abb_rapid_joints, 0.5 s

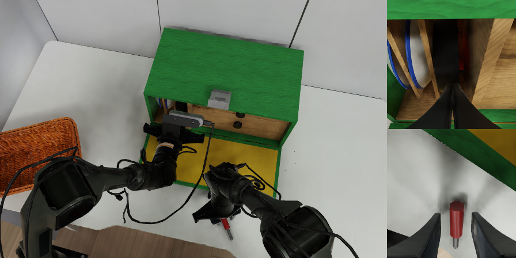R joints 45 115 -64 0 55 12, 208 -93 21, -19 -13 -97, 53 -85 1, 32. L joints -43 116 -57 -62 -47 35, 440 77 128, 92 -1 -40, -1 -100 0, 0. Camera 12 -48 990, 42 8 -91, 20 -98 0
T_ROB_R: MoveAbsJ [45.5,115.5,-63.6,0.1,55.2,11.9], vmax, fine, tool0;
T_ROB_R: g_MoveTo 32.3;
T_ROB_L: MoveAbsJ [-42.7,115.8,-56.8,-62.2,-47.4,35.1], vmax, fine, tool0;
T_ROB_L: g_MoveTo 0.0;

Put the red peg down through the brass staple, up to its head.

T_ROB_R: MoveAbsJ [45.2,116.6,-64.0,0.2,54.0,11.8], vmax, fine, tool0;
T_ROB_R: g_MoveTo 32.4;
